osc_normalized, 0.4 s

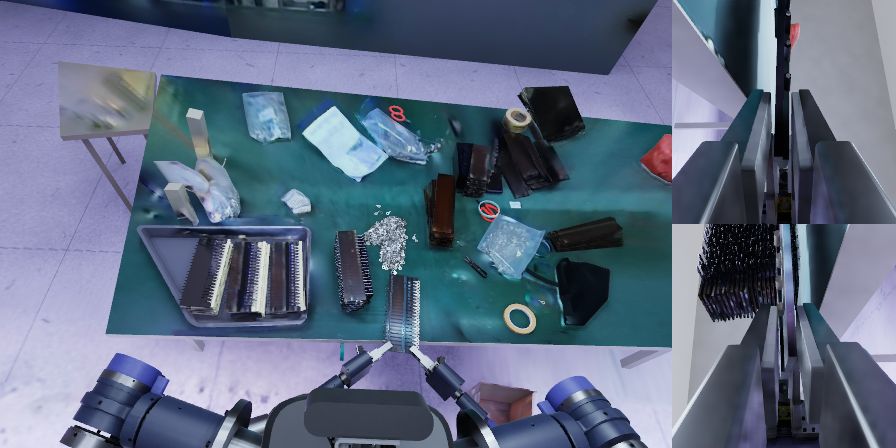R 312 -215 24, 71 70 0, 0 -1 -100, 8. L 322 -132 26, 60 -80 -1, -1 -1 100, 8. Camera -99 46 1339, 56 1 -83, 4 -100 2

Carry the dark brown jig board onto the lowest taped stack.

[0.034, 0.004, 0.129, 0.000, 0.000, 0.000, 0.95, 0.029, 0.003, 0.128, 0.000, 0.000, 0.000, 0.95]
